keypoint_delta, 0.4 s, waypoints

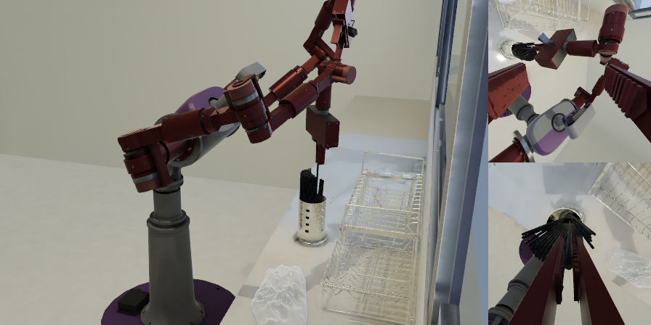R 243 628 1745, 1 100 9, 27 8 -96, 6. L 301 301 1912, -28 64 -72, -24 -77 -60, 71. Base. Camera 923, 0 34 94, 100 0 0

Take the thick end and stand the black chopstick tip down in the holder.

R499522501502500494500499503 L500500500499496497501503502
